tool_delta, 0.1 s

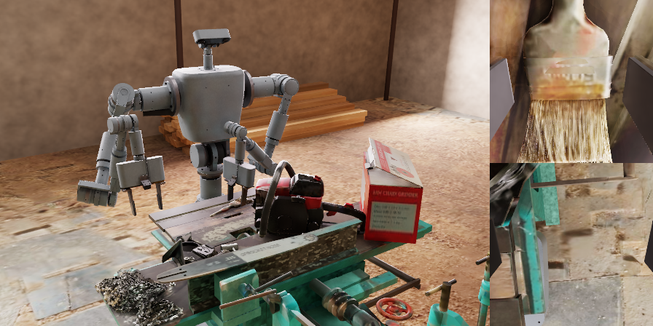R -342 732 1541, 13 97 -20, -88 2 -48, 88. L -35 864 1903, -7 100 3, -76 -7 65, 66. Camera 891, 0 34 94, 100 0 0

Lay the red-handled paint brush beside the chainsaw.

R500500500500500500500 L499500507500499500501
